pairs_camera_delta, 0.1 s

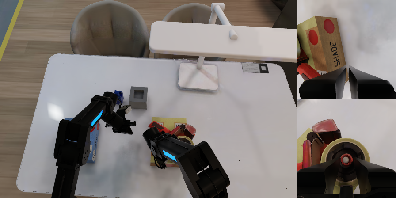R 145 202 983, 56 9 82, 52 73 -44, 23. L -81 154 1046, 55 55 63, -79 9 61, 0. Camera 1104, -1 -49 -87

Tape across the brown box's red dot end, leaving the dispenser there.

R: position x=-1 y=-4 z=-8 rotation rx=-0.4 ry=-0.4 rz=+0.2 grip=-23 | L: position x=+0 y=+0 z=+0 rotation rx=+0.0 ry=-0.1 rz=-0.1
